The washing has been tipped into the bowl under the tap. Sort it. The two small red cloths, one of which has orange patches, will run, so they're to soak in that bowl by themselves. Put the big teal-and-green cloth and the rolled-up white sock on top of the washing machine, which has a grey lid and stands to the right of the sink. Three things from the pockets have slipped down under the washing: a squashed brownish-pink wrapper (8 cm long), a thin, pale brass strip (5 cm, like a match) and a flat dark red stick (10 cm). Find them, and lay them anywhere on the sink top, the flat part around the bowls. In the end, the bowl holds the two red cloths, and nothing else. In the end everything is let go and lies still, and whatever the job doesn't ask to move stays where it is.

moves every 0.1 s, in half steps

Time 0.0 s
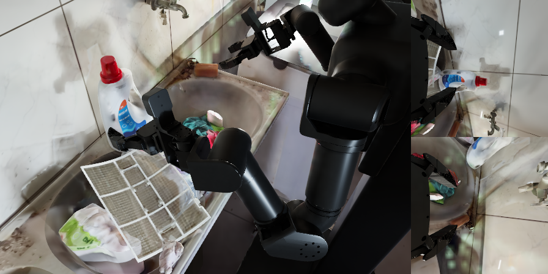C546 R516681525424559528534500594105e630672492 L450648407433527569571498570106e556672343

R501524493493496488460
R503546488485494476460
R501550491481494471460
R501550497483494470472e471460586
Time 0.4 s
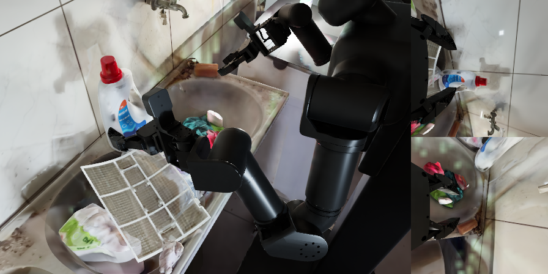C546 R517690521433572517530505595066e623669498 L450648407433527569571498570106e556672343

R504558500484494468488
R503560497484494468495
R501556491483492470500e461460556
R501556493483492470500e461454556
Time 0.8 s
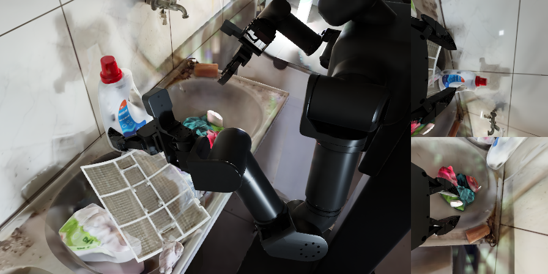C546 R517701518450587503526512596059e616661510 L450648407433527569571498570106e556672343

R503556497484494468500
R501554493482492468500
R497556493485494476500e456462529
R497558493492496482500
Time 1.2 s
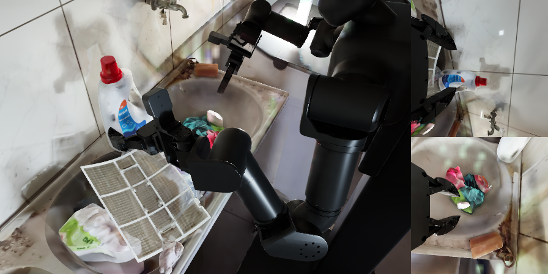C546 R517713517467594491525517595058e607654517 L450648407433527569571498570106e556672343

R496562491494496485500
R491562484493496488500
R494536492495498493500e492480517
R493530490496498495500e493476520
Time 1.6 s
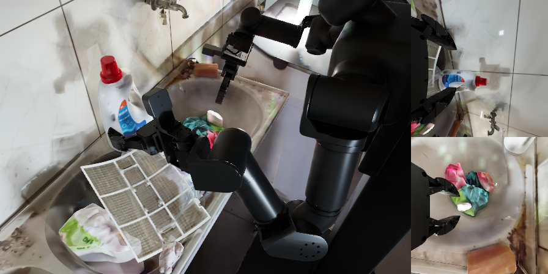C546 R516723514474596486524520595058e602652518 L450648407433527569571498570106e556672343

R497540503500498494500
R498542494499498492500
R496522495
R493516494497500497500e489478515
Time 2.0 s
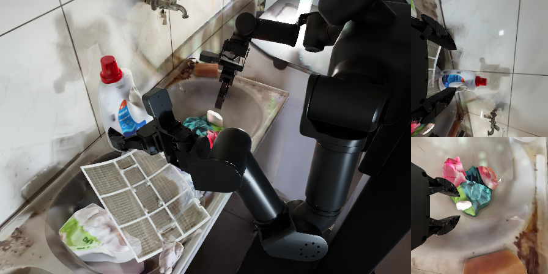C546 R515729513478596484524521595058e599649519 L450648407433527569571498570106e556672343

R494518496e490474517
R503522507502498495500
R501518502
R495514498498500496500
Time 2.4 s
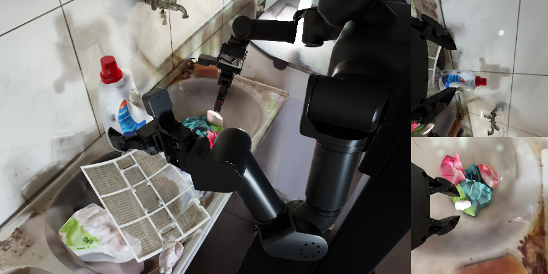C546 R515733513480597484524521595058e597646520 L450648407433527569571498570106e556672343

R496514495
R497512497499498498500e487484505
R497510497e489482509
R500506506
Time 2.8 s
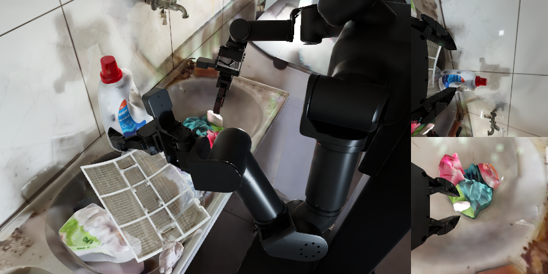C546 R514735512481597483523521595058e595644521 L450648407433527569571498570106e556672343

R502504504
hold
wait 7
R497516497497500499500
R493532494
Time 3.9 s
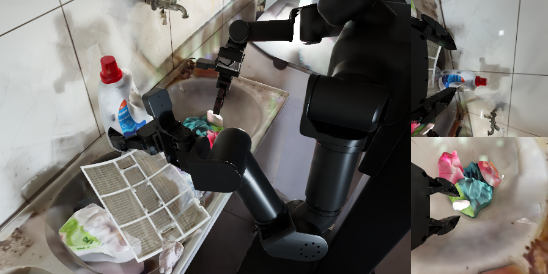C546 R514737513481597483524522595058e594644521 L450648407433527569571498570106e556672343

R493536488
R494532485
R493526490
R497514493
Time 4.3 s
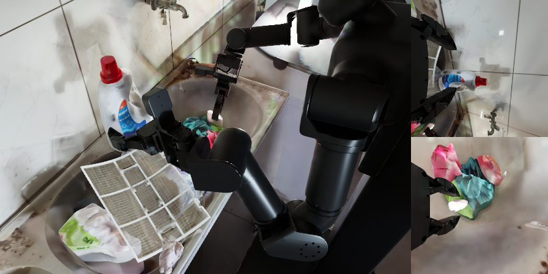C546 R513744512482597482524522595058e591645518 L450648407433527569571498570106e556672343

R497510493
R495512493
R494514492
R494514492
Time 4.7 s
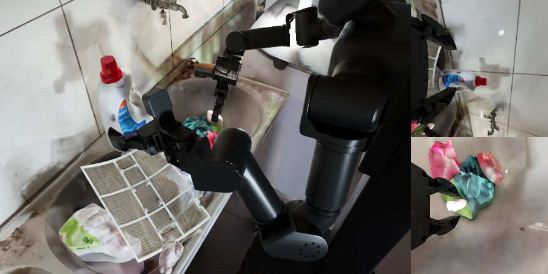C546 R512746511482597482524522595058e590646517 L450648407433527569571498570106e556672343

R494514492
R497512493
R498506494500502500460
R498502494500502500460
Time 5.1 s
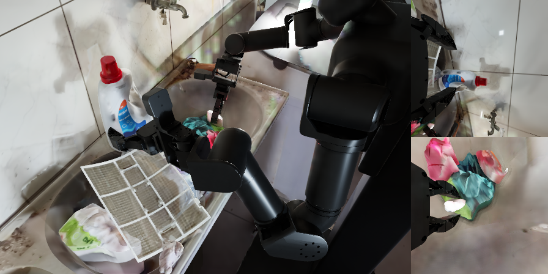C546 R512748511482597483525521595041e589646516 L450648407433527569571498570106e556672343

R500502494498500501460
R500502494498498501469
R500502496500500500478
R501502497501500497480
